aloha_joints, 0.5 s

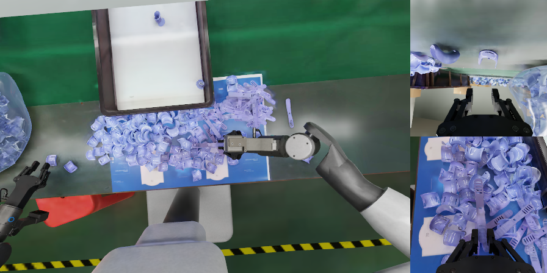R joints 67 80 -103 -114 38 4 38, 276 -163 82, 5 70 -71, 100 -7 0, 14. L joints -64 114 130 -112 110 26 6, 252 435 68, 79 -21 -58, 21 98 -6, 29. Camera 305 -104 774, 0 -1 -100, -8 -100 1
[-1.125, 1.992, 2.266, -1.949, 1.925, 0.448, 0.109, 0.40, 1.177, 1.389, -1.801, -1.987, 0.668, 0.069, 0.669, 0.19]

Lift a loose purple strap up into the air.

[-1.014, 2.093, 1.797, -2.332, 1.261, -0.198, -0.119, 0.38, 1.206, 1.247, -1.769, -2.045, 0.730, 0.230, 0.595, 0.10]
